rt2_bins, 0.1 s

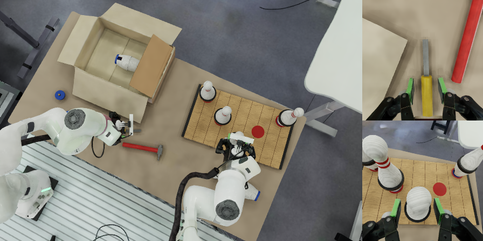R 563 -317 168, 72 9 -69, 19 -98 6, 56. L 400 130 23, 11 -21 -97, -87 -49 0, 42. Camera 372 -188 1262, 15 9 -99, 44 -90 -1

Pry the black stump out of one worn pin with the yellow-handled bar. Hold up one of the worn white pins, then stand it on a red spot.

0 130 128 127 128 128 128 84 128 128 126 128 128 128 125
